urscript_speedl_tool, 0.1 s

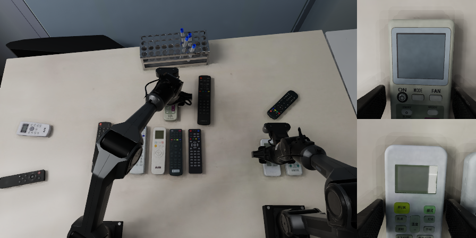R 288 868 232, 0 98 17, 100 0 -1, 64. L -63 868 444, 0 99 17, 100 1 -1, 61. Camera 886, -3 92 40, 100 4 0

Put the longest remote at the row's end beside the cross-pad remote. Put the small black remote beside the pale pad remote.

speedl(in_tool([0.016, -0.001, -0.113, 0.00, 0.00, 0.00]), a=5) # right
rq_move(90) # right
speedl(in_tool([0.020, 0.008, -0.105, 0.00, 0.00, 0.00]), a=5) # left
rq_move(100) # left
